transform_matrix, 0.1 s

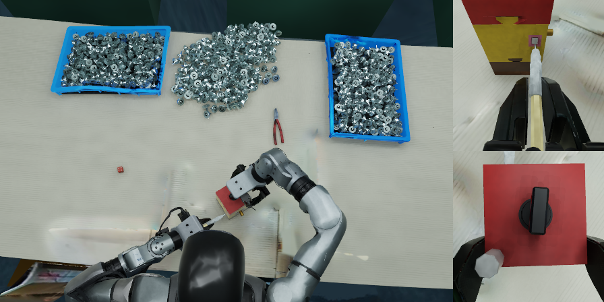R 268 -40 111, -29 40 -87, 81 58 0, 73. L 181 41 80, 50 -72 -48, -83 -56 0, 10. Camera 42 -8 1158, 31 1 -95, 7 -100 1
right matrix: -0.504 0.814 -0.287 0.268 0.710 0.580 0.399 -0.040 0.492 -0.002 -0.871 0.111; gripper: 0.073
left matrix: 0.268 -0.825 0.497 0.181 -0.400 -0.564 -0.722 0.041 0.877 -0.005 -0.481 0.080; gripper: 0.010

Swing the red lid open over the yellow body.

right matrix: -0.503 0.815 -0.287 0.268 0.710 0.579 0.400 -0.040 0.492 -0.003 -0.870 0.111; gripper: 0.031
left matrix: 0.271 -0.823 0.499 0.182 -0.404 -0.568 -0.717 0.040 0.874 -0.008 -0.486 0.079; gripper: 0.000
